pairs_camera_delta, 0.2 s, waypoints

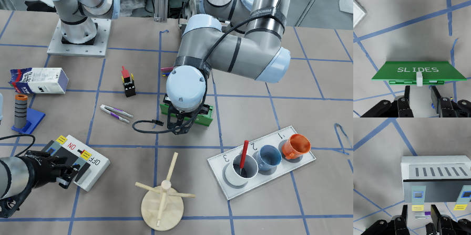R -291 128 622, 18 7 98, -86 -46 19, 41. L 33 -31 748, 5 10 99, -96 -27 7, 36. Camera 772, 8 -51 -86

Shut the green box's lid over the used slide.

R: position x=+0 y=+0 z=+0 grip=-1 | L: position x=+0 y=+6 z=+11 rotation rx=+0.2 ry=+0.0 rz=+0.0 grip=+1
